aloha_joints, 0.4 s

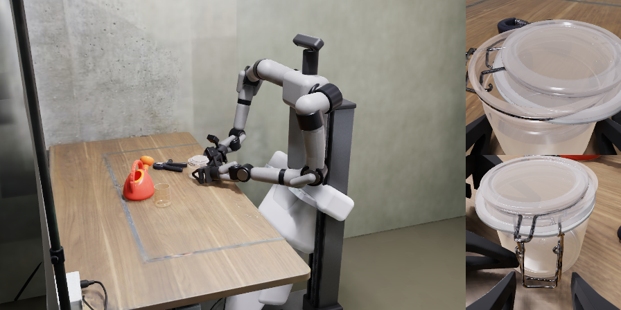R joints -23 79 -82 -90 49 -53 -5, 313 -297 28, 78 52 -35, 56 -83 0, 41. L joints 15 7 -47 -100 -15 9 -20, 354 -242 28, 40 -89 -23, -91 -41 0, 77. Camera 940 1687 839, -33 -88 -34, -93 36 0
[0.270, 0.126, -0.816, -1.744, -0.262, 0.162, -0.356, 0.86, -0.405, 1.385, -1.438, -1.577, 0.851, -0.921, -0.084, 0.46]

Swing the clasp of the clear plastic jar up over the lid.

[0.270, 0.126, -0.816, -1.744, -0.262, 0.162, -0.356, 0.78, -0.411, 1.384, -1.441, -1.597, 0.853, -0.912, -0.074, 0.35]
